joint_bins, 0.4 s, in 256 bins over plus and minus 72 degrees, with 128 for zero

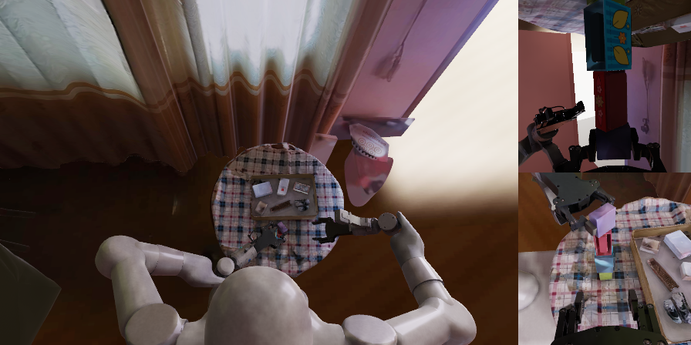R joints 31 56 -59 -67 38 -22 67, 367 -205 185, 0 86 -51, 100 0 0, 54. L joints -53 31 121 -96 127 26 -34, 363 -65 191, 62 -74 -25, 76 65 0, 39. Camera 62 20 1353, 42 0 -91, 5 -100 2

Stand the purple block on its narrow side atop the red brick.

128 128 128 128 128 128 128 200 128 128 128 128 128 128 128 224
